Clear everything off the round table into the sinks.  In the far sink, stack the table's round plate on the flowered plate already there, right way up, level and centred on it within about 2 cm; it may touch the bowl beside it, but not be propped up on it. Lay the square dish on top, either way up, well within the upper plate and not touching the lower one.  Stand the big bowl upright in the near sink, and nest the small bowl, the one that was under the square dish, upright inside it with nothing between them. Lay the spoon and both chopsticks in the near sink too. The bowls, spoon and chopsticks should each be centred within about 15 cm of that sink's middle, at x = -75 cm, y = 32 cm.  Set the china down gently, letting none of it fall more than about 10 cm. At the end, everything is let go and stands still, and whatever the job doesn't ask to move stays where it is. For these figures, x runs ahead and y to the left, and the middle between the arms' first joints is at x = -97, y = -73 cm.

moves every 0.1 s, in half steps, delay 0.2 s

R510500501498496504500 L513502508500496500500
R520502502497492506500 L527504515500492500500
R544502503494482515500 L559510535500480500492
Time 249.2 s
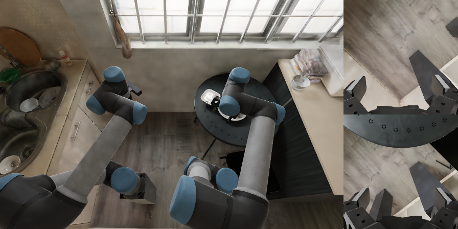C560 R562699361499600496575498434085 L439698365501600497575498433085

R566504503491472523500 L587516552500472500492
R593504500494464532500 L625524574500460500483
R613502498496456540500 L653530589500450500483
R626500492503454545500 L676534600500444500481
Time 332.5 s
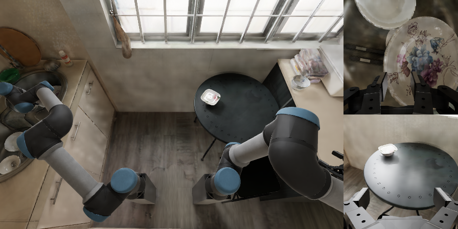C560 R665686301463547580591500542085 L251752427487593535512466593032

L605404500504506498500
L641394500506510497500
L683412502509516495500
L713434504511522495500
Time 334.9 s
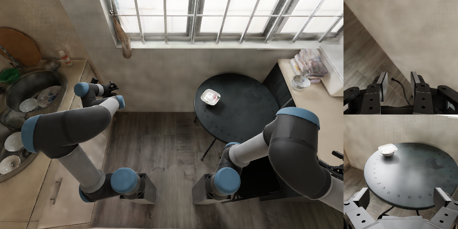C560 R665686301463547580591500542085 L403733431535576555552436557032

L757518506510540481500
L757522504508540481500
L755528504508540481500
L755534504506540481504
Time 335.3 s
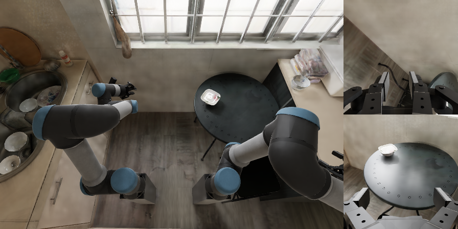C560 R665686301463547580591500542085 L434733432549570552555429544026

L753542504506540479506
L751546506506540479506
L749554506504538478506
L747560505504538480500
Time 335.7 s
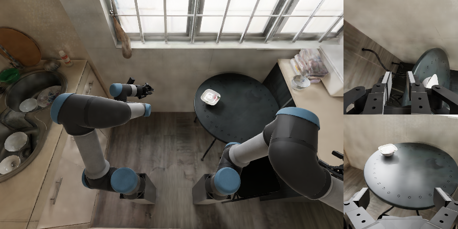C560 R665686301463547580591500542085 L464737433563564545555423532023

L745568505504538480500
L743572507502538480500
L739574506502538480500
L735576506502536480500
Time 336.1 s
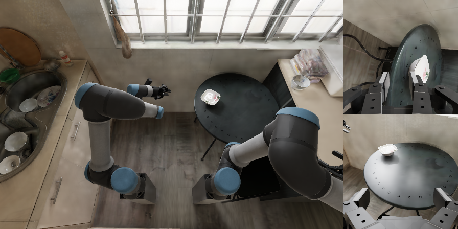C560 R665686301463547580591500542085 L494743434574557535553418522027

L715572504502534482500
L697566504502530484500
L657556501502524486500
L623544502501520490500
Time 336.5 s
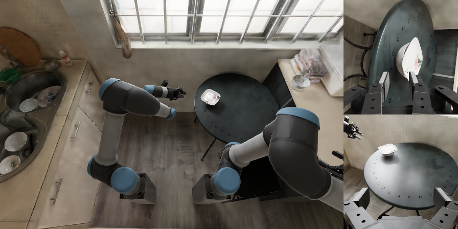C560 R665686301463547580591500542085 L521751435583550524549414513027

L580532501501514492500
L550522502500508496500
L528516501
L514512502
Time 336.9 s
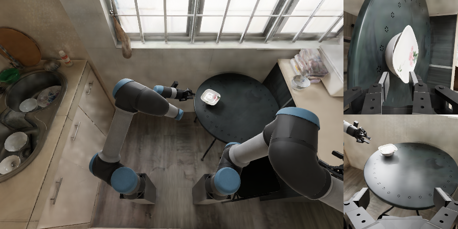C560 R665686301463547580591500542085 L537756435587546517545411508027

L508510501
L504508500
L502506500
L502504500
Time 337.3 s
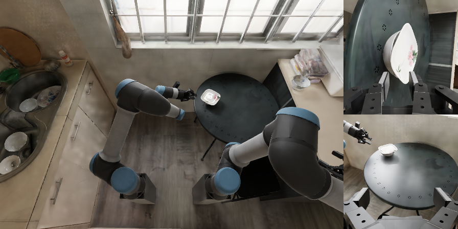C560 R665686301463547580591500542085 L540757435588546516545411508027

hold
hold
hold
hold
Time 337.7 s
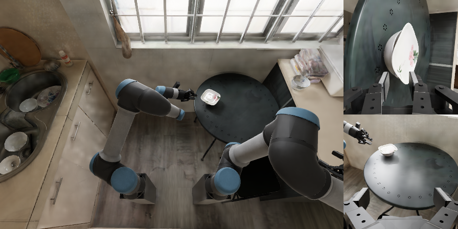C560 R665686301463547580591500542085 L540757435588546516545411508027

L508508503
L517516508500502500500
L539534514500506500500
L558550521500508500500
L572556522500508500500
L578558521500506500500
L573550516
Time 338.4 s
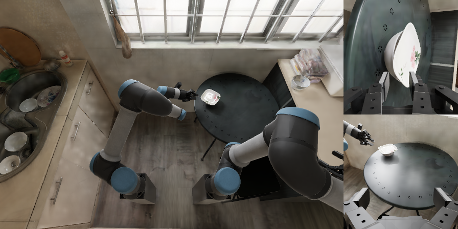C560 R665686301463547580591500542085 L544761437588546514545411507027

L563542513
L543528509
L528518505
L514510504
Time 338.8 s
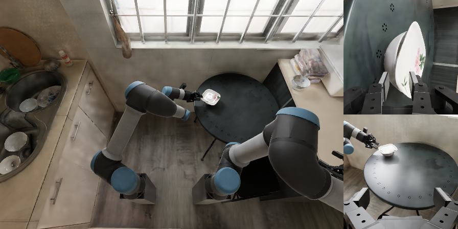C560 R665686301463547580591500542085 L553767439588545513545411506027

L508506503
L504504502
hold
L500502500498500500473
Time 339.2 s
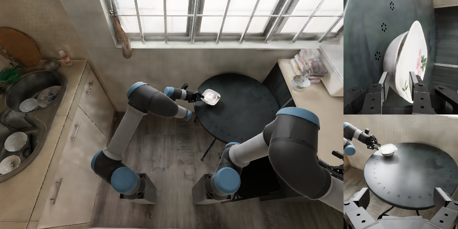C560 R665686301463547580591500542085 L555768439588545512545411506027

L500502500500500500473
L500502500500500500473
hold
L500500500500500500482
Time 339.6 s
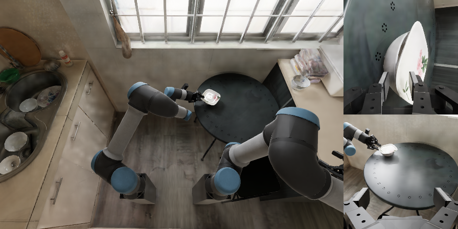C560 R665686301463547580591500542085 L555769439588546512545411506023

L500498500500500500492
L500484500500500500492
L500472500500500500492
L500444500
L500418500
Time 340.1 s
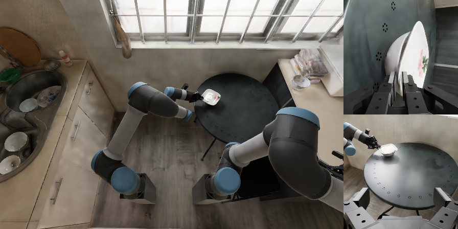C560 R665686301463547580591500542085 L555769439588546512545411507008

L500412500500500500493
L500414500500500500493
L500434498500500500493
L498454498
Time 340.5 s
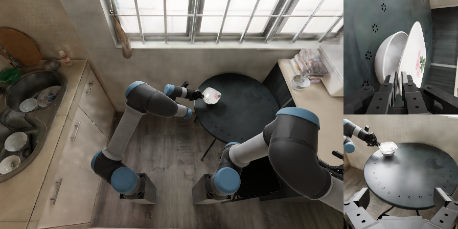C560 R665686301463547580591500542085 L556762440588546512545411507007

L498472498
L498482498
L500488500
L500490500
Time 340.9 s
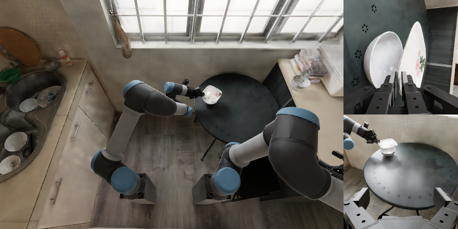C560 R665686301463547580591500542085 L555756439588546512545411507007

L500490500
L500494500
L500496500
hold
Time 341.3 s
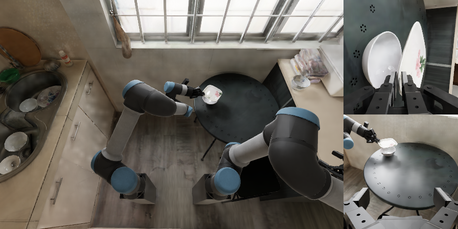C560 R665686301463547580591500542085 L555755439588546512545411507007

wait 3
L486492498
L474484499
L442462498
L412442498
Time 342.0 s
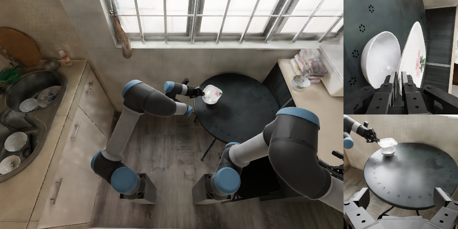C560 R665686301463547580591500542085 L555755439588546512545411507007

L369424498500496500493
L333410498500492502493
L301414496500482504493
L277420495499474506493
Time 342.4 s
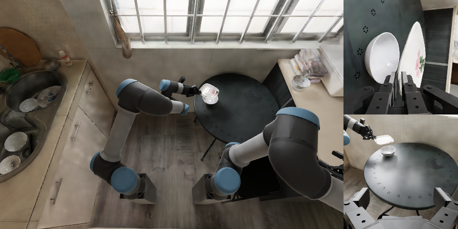C560 R665686301463547580591500542085 L546749439588546512545411507007

L261432496501466506493
L251444494501462508493
L247452494501458508493
L243458494499456510493
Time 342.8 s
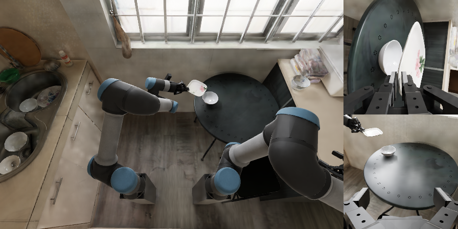C560 R665686301463547580591500542085 L521739439585548520546412511007

L241464493499456510493
L241468493499456510493
L239472493499458508493
L239476493499460508493
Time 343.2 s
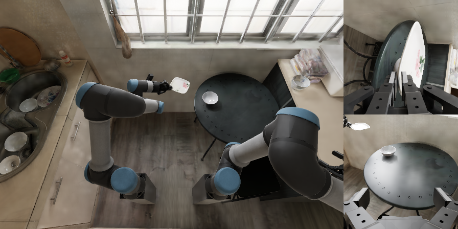C560 R665686301463547580591500542085 L491733438579551535547414520007

L239480493497460508493
L239484493497462508493
L239486491497464508493
L239488491497464508493
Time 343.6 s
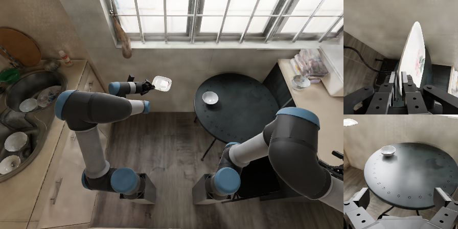C560 R665686301463547580591500542085 L460730438570554547546416528007

L237488491497464506493
L237488491497464506493
L237488491497464506493
L237486493497464506493
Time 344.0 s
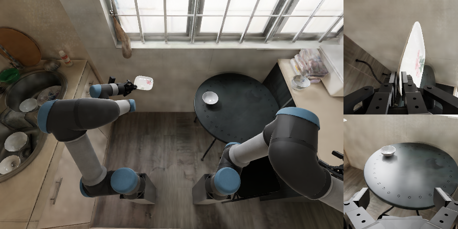C560 R665686301463547580591500542085 L429729437560557556544418536007

L237486493497466506493
L237486493495466506493
L237488493495466506493
L237490491495464506493
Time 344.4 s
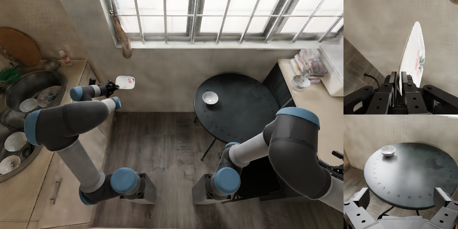C560 R665686301463547580591500542085 L398727436550559564540419543007

L237492491495464506493
L235492491493464505493
L235494491493464505493
L235494491493466505493
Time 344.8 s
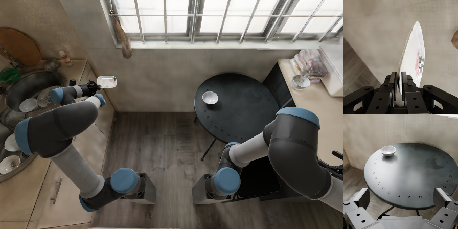C560 R665686301463547580591500542085 L367726436539561569535421550007

L237494491493466505493
L237494491493466505493
L240496489494466503493
L240496489494464503493
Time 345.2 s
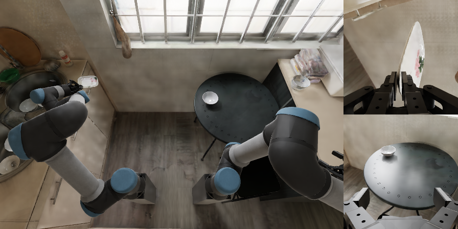C560 R665686301463547580591500542085 L337724435527563572529423557007

L242496489494464503493
L242496489494464503493
L244496488494466503493
L246496488494466503493
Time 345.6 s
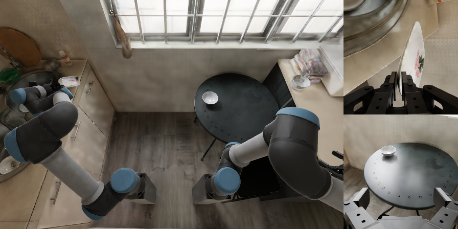C560 R665686301463547580591500542085 L306723434516566574521425562007

L266498488494468503493
L286500488494472501493
L328502489496476502493
L364502491496482502493
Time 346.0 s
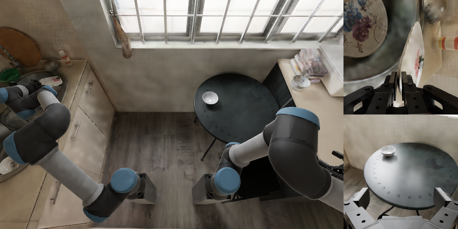C560 R665686301463547580591500542085 L277722434505568573514427567007

L410504492498488500493
L444506494498492500493
L468508494
L482508496
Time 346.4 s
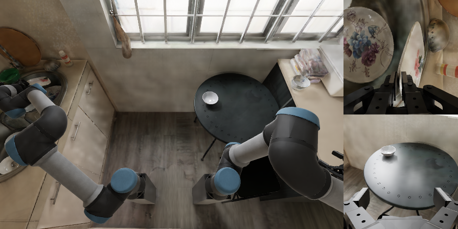C560 R665686301463547580591500542085 L260721433498569573509428569007

L488510497
L490508497
L492508497
L494506497
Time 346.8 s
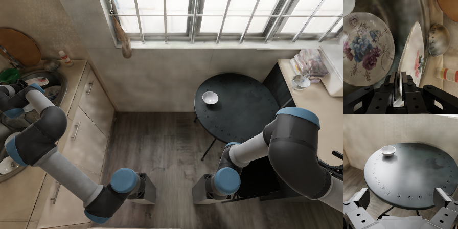C560 R665686301463547580591500542085 L257721433498569572508428569007

L498504498
hold
hold
hold
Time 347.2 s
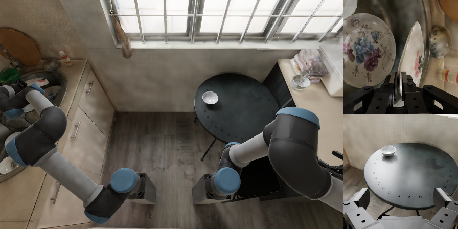C560 R665686301463547580591500542085 L256722432497569572507428569007

hold
L500514504
L497530508498502498493
L490564517494504495493
L485596525493506491493
L480624532491508489493
L480642536489510489493
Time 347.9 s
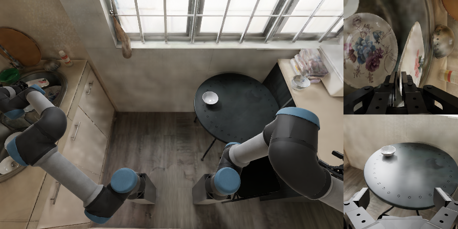C560 R665686301463547580591500542085 L256726433498570572507429570007

L480650536489510489493
L482654536491510489493
L487640529493508491493
L491626523495506493493
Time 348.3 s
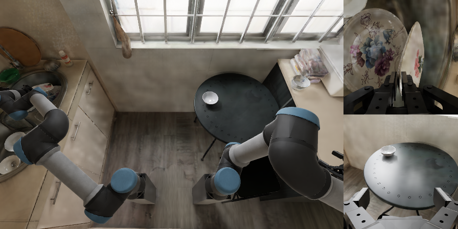C560 R665686301463547580591500542085 L253741436504573568506431573007

L498606516496504496493
L501592512
L503578506496502500493
L504568504494502501493
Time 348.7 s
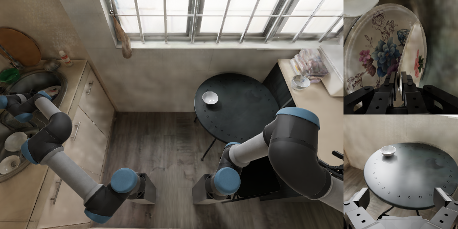C560 R665686301463547580591500542085 L251757438507574566506433574007

L504558500488502503493
L502550498483502504493
L502542496481502506514
L502540496481502506505
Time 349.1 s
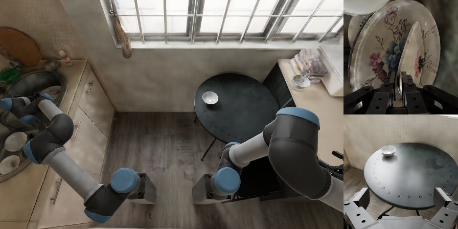C560 R665686301463547580591500542085 L251766438508576564506435576007

L502538496481504504511
L504538496481504504511
L504532496486502502514
L504522500490502501510
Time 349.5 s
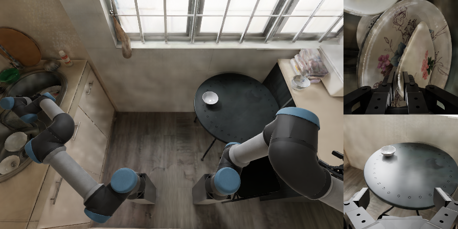C560 R665686301463547580591500542085 L251770437506581559508441580013

L504514502494502501510
L504508504496502500507
L504492496
L503478488
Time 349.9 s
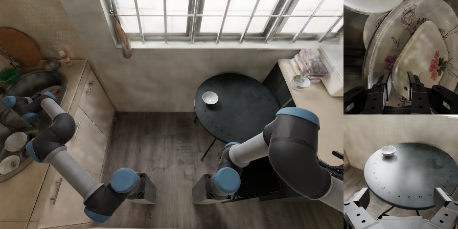C560 R665686301463547580591500542085 L251773437506584555509445583024

L502454478498500502500
L500430468498498504500
L498400464497496510500
L498380462494492513500
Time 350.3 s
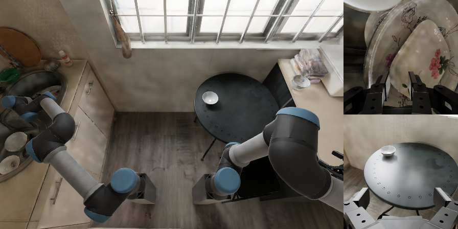C560 R665686301463547580591500542085 L251771436506584554509446584025

L498384468494492515500
L499394474494492515500
L500422482495494511500
L501446490497496508500
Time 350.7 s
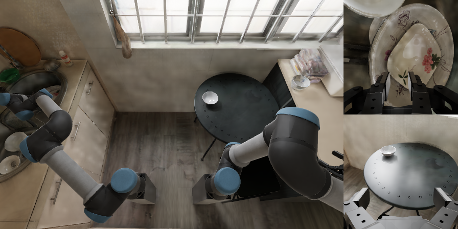C560 R665686301463547580591500542085 L251760431501586552509448585025

L502466496
L502478500
L502484502
L502486502
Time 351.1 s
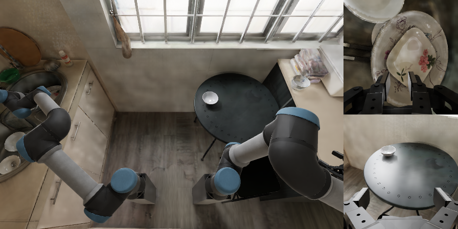C560 R665686301463547580591500542085 L251754429497587550509450586025

L502488502
L502492502
L502496502
hold
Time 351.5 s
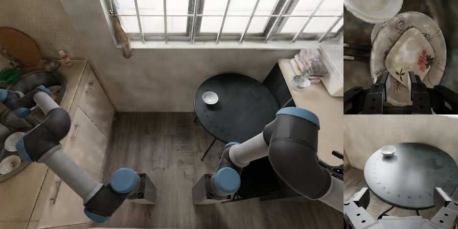C560 R665686301463547580591500542085 L251752429497586550509450586025

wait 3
L506488497
L515474494
L540446488
L560420483
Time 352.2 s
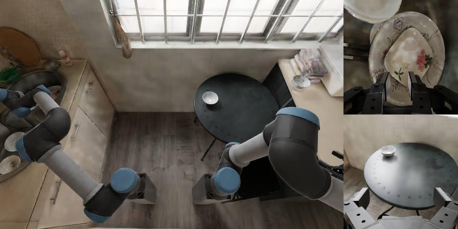C560 R665686301463547580591500542085 L251751430496586550509450586025

L605404479500504500500
L643398478
L685416482498508500500
L715436486498510500500
